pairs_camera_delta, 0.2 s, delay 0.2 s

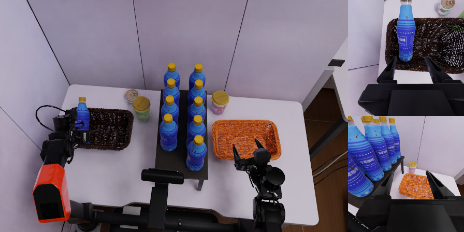R 253 100 1057, -26 -81 52, 97 -23 13, 82. L -396 64 1231, -6 -19 98, 100 5 7, 73. Camera 1262, 0 -51 -86

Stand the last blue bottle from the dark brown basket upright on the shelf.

R: position x=+0 y=+0 z=+0 grip=+1 | L: position x=-9 y=-1 z=+10 rotation rx=-0.7 ry=+0.1 rz=-0.5 grip=+1
